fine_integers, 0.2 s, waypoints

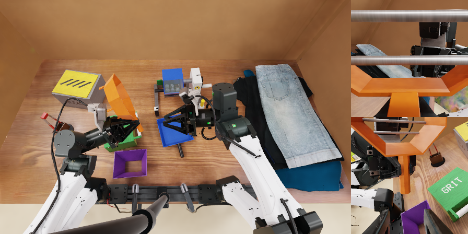R 196 -27 312, 1 99 -17, 87 -9 -49, 31. L 194 80 303, 37 -92 14, -80 -23 56, 16. Camera -48 -50 805, 46 0 -89, 0 -100 0
19566,-2712,31193,-15664,-8944,-7725,3133,19435,7978,30280,14641,-4504,10984,1568

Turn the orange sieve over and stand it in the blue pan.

19370,-2630,31502,-15390,-8984,-7509,3250,19513,6656,31176,14038,-4212,10803,0
